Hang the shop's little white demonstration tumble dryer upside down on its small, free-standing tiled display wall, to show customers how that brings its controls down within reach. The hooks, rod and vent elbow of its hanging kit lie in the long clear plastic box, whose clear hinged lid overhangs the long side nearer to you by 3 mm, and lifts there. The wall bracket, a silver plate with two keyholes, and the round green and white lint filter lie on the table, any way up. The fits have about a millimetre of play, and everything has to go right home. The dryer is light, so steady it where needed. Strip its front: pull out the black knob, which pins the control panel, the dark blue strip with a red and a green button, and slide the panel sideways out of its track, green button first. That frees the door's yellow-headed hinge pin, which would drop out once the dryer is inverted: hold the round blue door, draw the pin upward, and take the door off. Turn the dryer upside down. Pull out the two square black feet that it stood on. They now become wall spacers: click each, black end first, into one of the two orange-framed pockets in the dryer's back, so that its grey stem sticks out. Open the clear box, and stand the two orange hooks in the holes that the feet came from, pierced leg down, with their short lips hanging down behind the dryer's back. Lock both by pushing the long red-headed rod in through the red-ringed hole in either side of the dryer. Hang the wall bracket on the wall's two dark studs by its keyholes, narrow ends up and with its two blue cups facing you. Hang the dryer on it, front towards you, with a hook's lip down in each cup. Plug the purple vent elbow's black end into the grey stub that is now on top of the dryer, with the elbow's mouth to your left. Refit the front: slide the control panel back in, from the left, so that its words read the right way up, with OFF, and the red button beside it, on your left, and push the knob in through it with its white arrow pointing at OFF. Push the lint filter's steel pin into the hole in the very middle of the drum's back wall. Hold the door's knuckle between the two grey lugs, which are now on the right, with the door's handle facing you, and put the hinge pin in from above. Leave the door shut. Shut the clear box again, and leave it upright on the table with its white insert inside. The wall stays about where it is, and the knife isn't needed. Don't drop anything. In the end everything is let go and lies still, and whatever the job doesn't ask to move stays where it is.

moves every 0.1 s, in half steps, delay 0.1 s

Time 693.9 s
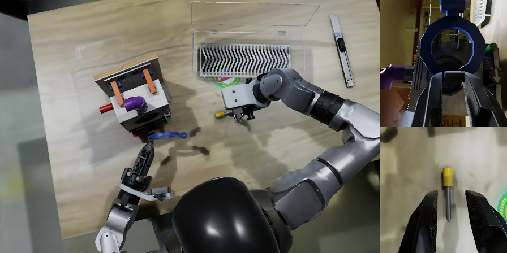C580 R518725297446583487478501598026e576672276 L474709276538493592506600505018e460704190

R495506496 L495490496497486503490
R495506496 L495490496497484503490
R495506496 L495488496497486501490
R497506497 L498490495497488501490
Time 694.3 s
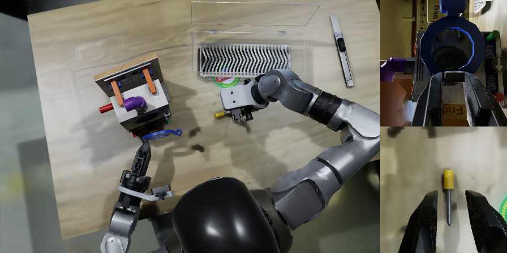C580 R517726297446583487478501598026e575673276 L471708276529496596502600503018e464704188

R500504496 L501490496498492499490
R500504496 L503492499
R498504495 L504492501498498499490
R498504495 L503494503496498499490
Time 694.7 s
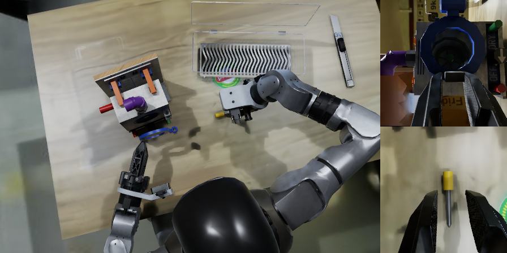C580 R517726297446583487478501598026e575673276 L470708276523498597501600502018e466704187

R498506495 L502492505497498497490
R497504497 L504490506500498496490
R497504497 L505490504500498496490
R497504497 L505490504498498495490
